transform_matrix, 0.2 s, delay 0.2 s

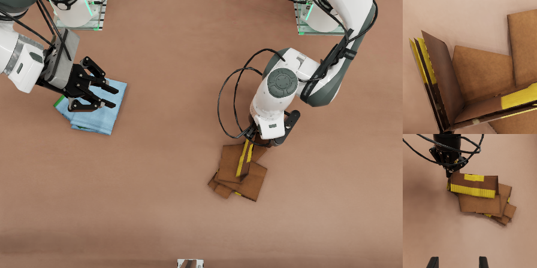R 563 -199 384, 7 69 -72, 100 -7 3, 37. L 537 200 94, -1 -1 -100, 82 -57 -1, 0. Camera 873 28 1040, -32 -1 -95, -2 100 0
right matrix: 0.026 0.997 0.069 0.563 0.721 -0.067 0.690 -0.199 0.693 0.031 -0.720 0.384; gripper: 0.037
left matrix: 0.571 0.821 -0.014 0.537 0.821 -0.571 -0.006 0.200 -0.013 -0.008 -1.000 0.094; gripper: 0.000

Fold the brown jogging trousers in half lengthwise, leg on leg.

right matrix: 0.027 0.997 0.069 0.563 0.721 -0.067 0.690 -0.199 0.693 0.031 -0.721 0.384; gripper: 0.036
left matrix: 0.601 0.800 0.003 0.548 0.800 -0.601 -0.003 0.210 -0.001 0.004 -1.000 0.095
